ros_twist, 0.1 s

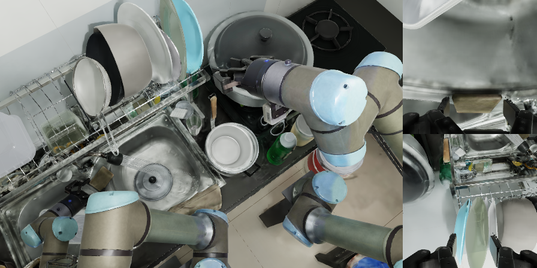R 365 -36 664, 77 8 -63, 2 99 15, 48. L 535 436 2, 33 -73 -60, 92 39 4, 74. Camera 75 230 1264, 29 -20 -93, -57 -82 0

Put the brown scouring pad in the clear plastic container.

right_twist: {linear: {x: 0.000, y: 0.000, z: 0.000}, angular: {x: 0.00, y: 0.00, z: 0.00}}
right_gripper: {position: 0.048}
left_twist: {linear: {x: 0.000, y: 0.000, z: 0.000}, angular: {x: 0.00, y: 0.00, z: 0.00}}
left_gripper: {position: 0.074}
